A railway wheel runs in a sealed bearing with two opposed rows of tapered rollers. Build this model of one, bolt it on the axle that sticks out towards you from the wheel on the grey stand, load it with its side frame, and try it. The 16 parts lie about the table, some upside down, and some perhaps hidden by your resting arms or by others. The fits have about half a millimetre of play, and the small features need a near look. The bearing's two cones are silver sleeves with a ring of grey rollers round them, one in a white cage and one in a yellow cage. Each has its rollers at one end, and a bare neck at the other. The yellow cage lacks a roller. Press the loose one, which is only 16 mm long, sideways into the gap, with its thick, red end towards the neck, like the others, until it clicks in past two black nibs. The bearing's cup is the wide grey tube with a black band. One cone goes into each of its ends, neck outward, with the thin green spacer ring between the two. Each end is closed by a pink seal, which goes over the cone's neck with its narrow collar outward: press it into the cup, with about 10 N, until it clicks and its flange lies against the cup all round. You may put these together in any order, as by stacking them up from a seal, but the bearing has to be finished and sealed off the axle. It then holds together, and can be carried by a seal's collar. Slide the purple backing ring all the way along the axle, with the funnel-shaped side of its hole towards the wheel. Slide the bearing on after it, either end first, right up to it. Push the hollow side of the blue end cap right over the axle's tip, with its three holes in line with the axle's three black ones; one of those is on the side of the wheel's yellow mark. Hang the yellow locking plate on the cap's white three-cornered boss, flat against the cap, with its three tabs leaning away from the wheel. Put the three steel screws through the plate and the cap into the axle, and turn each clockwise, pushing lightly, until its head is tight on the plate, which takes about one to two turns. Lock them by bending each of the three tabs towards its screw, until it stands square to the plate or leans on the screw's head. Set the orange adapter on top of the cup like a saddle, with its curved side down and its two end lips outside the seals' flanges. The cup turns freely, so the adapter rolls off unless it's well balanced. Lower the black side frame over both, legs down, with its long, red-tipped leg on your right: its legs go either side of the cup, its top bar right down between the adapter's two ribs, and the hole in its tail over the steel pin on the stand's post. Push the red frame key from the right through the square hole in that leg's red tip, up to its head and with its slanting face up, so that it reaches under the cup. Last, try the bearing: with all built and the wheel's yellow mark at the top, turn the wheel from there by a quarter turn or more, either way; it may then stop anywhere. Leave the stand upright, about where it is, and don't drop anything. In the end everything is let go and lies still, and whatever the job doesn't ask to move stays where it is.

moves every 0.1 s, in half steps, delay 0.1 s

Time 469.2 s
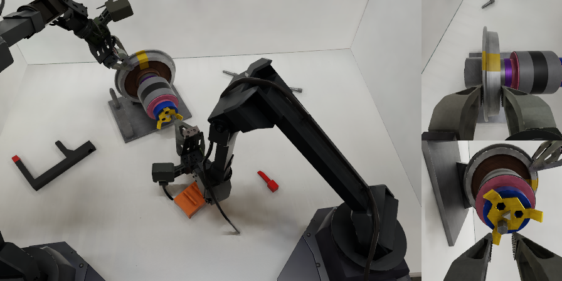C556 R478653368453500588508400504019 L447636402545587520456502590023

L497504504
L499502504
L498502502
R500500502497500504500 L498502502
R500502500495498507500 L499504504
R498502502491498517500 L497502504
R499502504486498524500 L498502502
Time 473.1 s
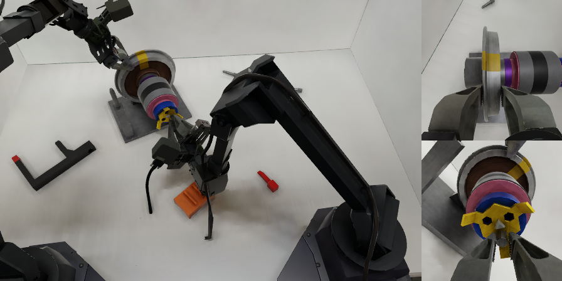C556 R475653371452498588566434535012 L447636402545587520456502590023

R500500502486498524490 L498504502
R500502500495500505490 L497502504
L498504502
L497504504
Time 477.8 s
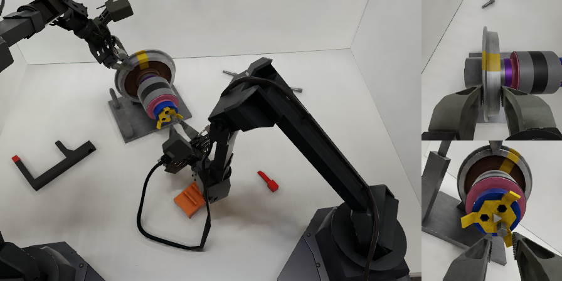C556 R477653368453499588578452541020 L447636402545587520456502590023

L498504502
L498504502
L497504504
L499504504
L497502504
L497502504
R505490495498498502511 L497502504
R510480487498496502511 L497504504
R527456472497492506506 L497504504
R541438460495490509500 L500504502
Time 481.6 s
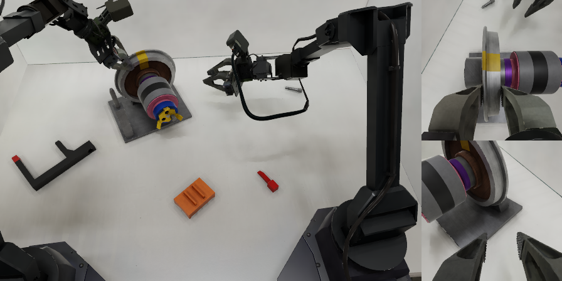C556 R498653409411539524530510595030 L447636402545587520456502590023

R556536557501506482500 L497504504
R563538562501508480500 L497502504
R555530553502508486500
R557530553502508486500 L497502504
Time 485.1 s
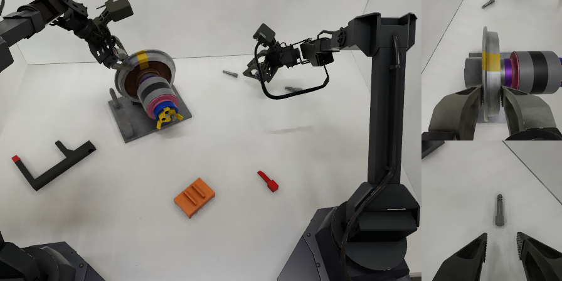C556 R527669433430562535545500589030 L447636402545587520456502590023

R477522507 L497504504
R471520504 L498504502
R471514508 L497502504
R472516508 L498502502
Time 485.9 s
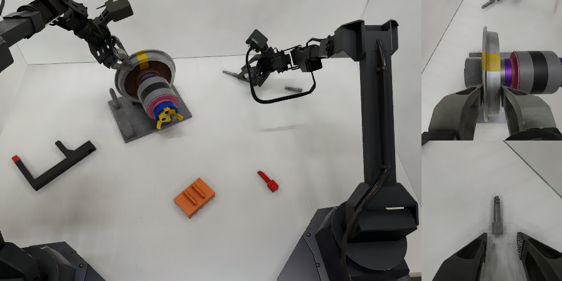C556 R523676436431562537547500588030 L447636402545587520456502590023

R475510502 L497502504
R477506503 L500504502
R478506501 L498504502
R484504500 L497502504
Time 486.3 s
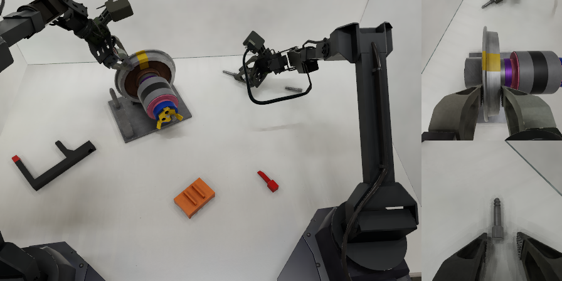C556 R521677437431562537547500588030 L447636402545587520456502590023

R486500498 L497502504
R488498496 L497502504
R488500496 L497502504
R488498496 L499502504
R488500496 L498502502
R488500496 L497502504
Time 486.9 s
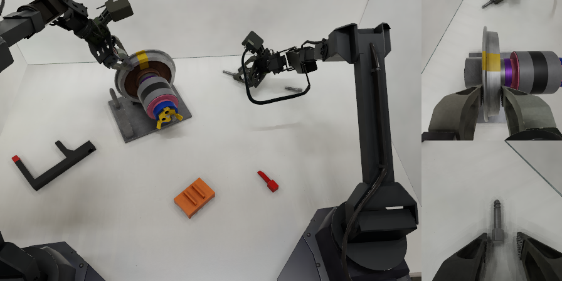C556 R520677437431562537547500588030 L447636402545587520456502590023

R492500497 L498504502
L497502504
L498504502
L497504504
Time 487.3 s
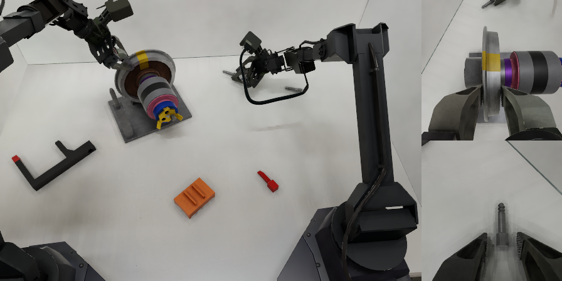C556 R519677436430562536546500589030 L447636402545587520456502590023

L498504502
R504498501 L497502504
L497502504
hold
L500504502
L498502502
R500500500500500500470 L497502504
R500498500500500500470
R500500500500500500484
R500502498500500500488 L499502504
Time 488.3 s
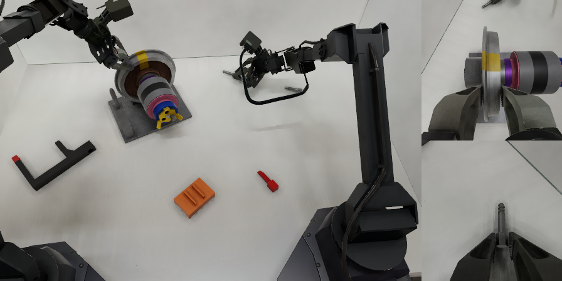C556 R519677436430562536546500589013 L447636402545587520456502590023

R500498500500500500488
R502498500500500500488 L498504502
R500480500 L497502504
R500464500 L497502504
R500448500 L497502504
R499434504 L500504502
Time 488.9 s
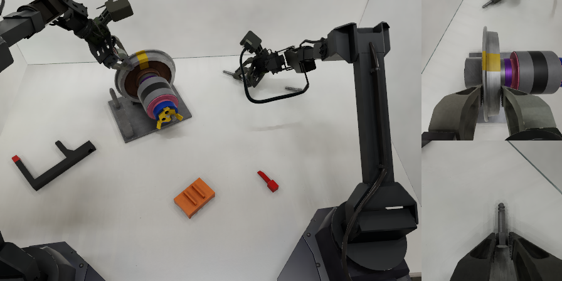C556 R519676436431563535546501589013 L447636402545587520456502590023

R498450502 L498504502
R498468502 L497502504
R498480502 L497504504
R498484502 L498504502
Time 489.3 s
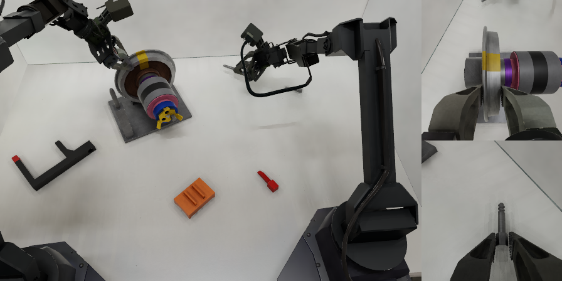C556 R519671436431563536546501589013 L447636402545587520456502590023

R498484502
R498484502 L497502504
R498486502 L498504502
R498490502 L498504502
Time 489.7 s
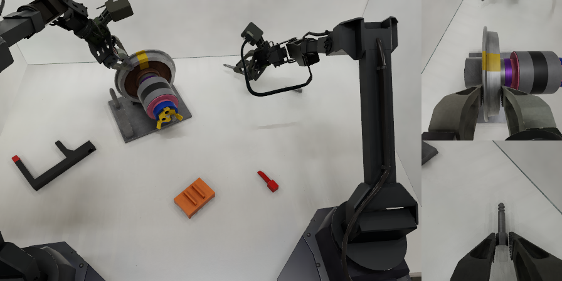C556 R519670436430562536546501589013 L447636402545587520456502590023

R498494502 L499502504
L498504502
L499502504
L499502504
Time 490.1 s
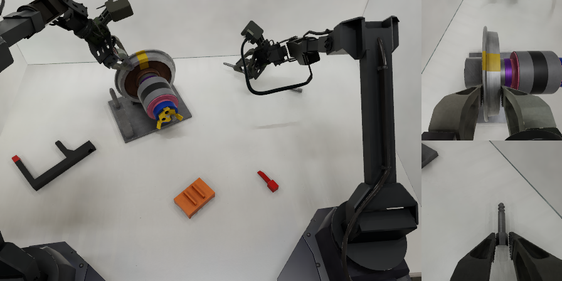C556 R519669436430562536546501589013 L447636402545587520456502590023

L498502502
L498502502
L498504502
L497502504
hold
L498504502
L498502502
hold
L498502502
L497504504
L500504502
hold
L497502504
L498504502
L497504504
L497502504
L497502504
L497502504
hold
L498502502
hold
L497502504
hold
L497502504
L498504502
L498504502
L497502504
L497504504
R488494496502500502490
R479486493503500507490 L500504502
R448464480506496513490 L497502504
R428450467507494517490 L497502504
R410434456509494522490 L499502504
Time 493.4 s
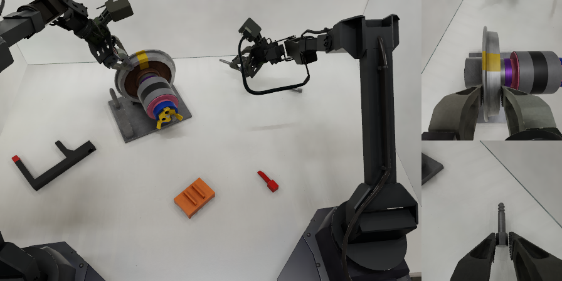C556 R514664436427557538546500589013 L447636402545587520456502590023

R399424448511496524490 L498502502
R402420443510498526490 L498504502
R406420439510500526490 L497502504
R415420436510504526490 L497502504
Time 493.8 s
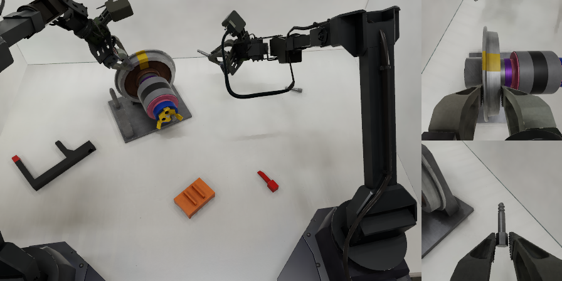C556 R495648426418541541544499590013 L447636402545587520456502590023

R419418431512506526490 L498502502
R429418422512510526490 L497502504
R436420417510512526490 L497502504
R448422413509518524490 L498502502
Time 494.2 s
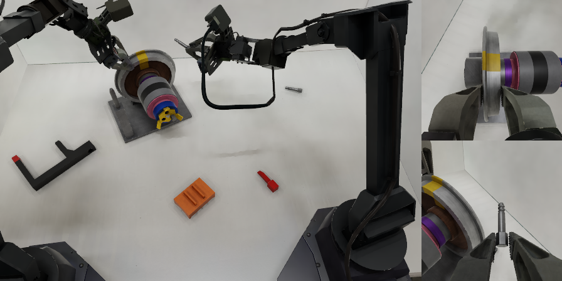C556 R483633416416526547548497588013 L447636402545587520456502590023

R457428409509522522490
R465444410507530517490 L497504504
R469456412506534515490 L499502504
R480482416499538506490 L498504502
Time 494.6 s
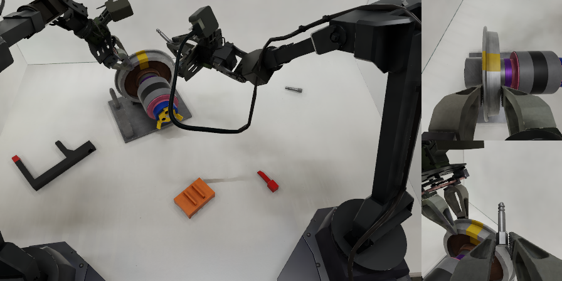C556 R474617401421511560560495580013 L447636402545587520456502590023

R490500418496540499490 L498504502
R498514447492528499490 L498504502
R510532447489524492490 L498502502
R525544445486528486490 L498502502
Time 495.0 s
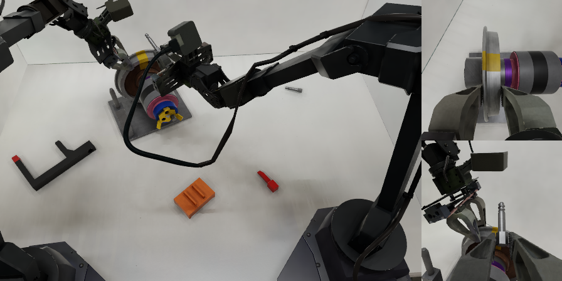C556 R471613387434510574574496567013 L447636402545587520456502590023

R523542445488524486490 L497502504
R518548434486518484490 L499502504
R528556435483520479490 L497502504
R530558434481518477490
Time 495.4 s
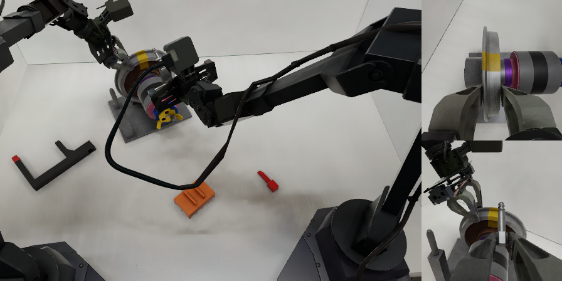C556 R474616378446519582583493556013 L447636402545587520456502590023

R531560432482514475490 L497502504
R537566433482514473490 L497502504
R541566431480512473490 L498502502
R531552454487508480490 L498504502
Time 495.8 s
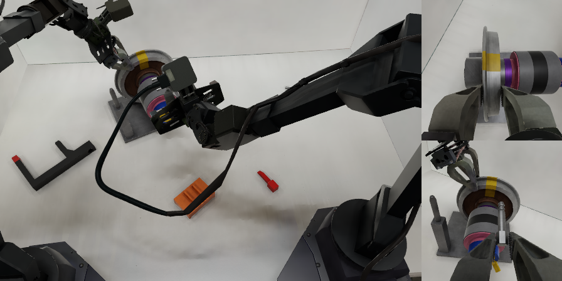C556 R480623366457533584587488549013 L447636402545587520456502590023

R529556456485506479490 L499502504
R534566451484506473490 L497502504
R531566444482504473490
R513580453482504473490 L497502504
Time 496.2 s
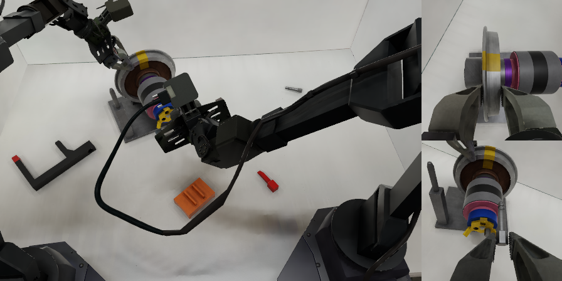C556 R485630356466546582587483546013 L447636402545587520456502590023

R497590469484504473490 L498504502
R492582485487502476490 L498504502
R484572498493500481490 L498502502
R479566505494500485490 L497502504
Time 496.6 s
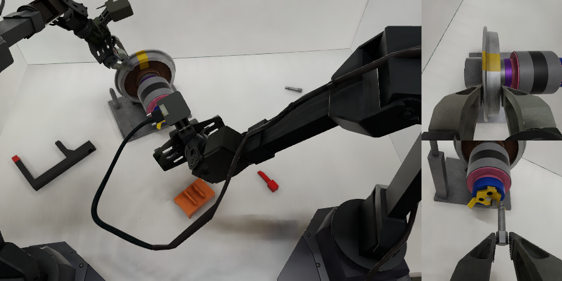C556 R484638352472555579587479545013 L447636402545587520456502590023

R478564509496500487490 L497502504
R482558509498498488490 L498502502
R488550510498498490490
R493546509500498490490 L497502504
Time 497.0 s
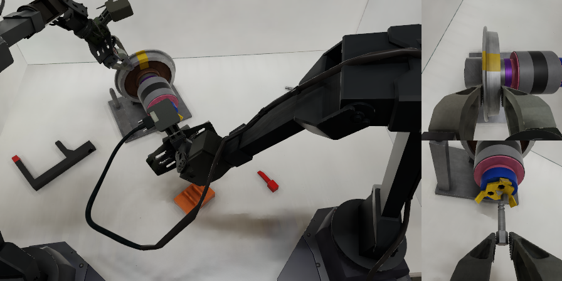C556 R480645352474558577586477546013 L447636402545587520456502590023

R495542509500500490490
R498540510500500490490 L498504502
R500540510499500492490 L498504502
R500540510500500490490
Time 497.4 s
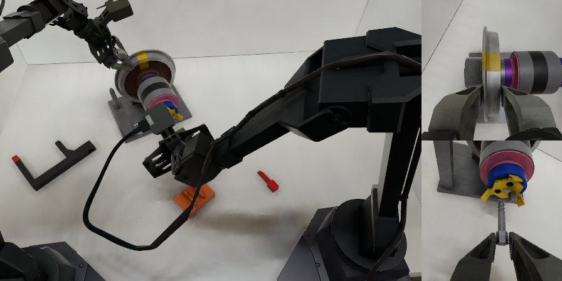C556 R478648352475559577586476546013 L447636402545587520456502590023

R502538512499500492490
R503532509499500492490 L498504502
R505528507499500492490
R505526507499500492490 L497504504
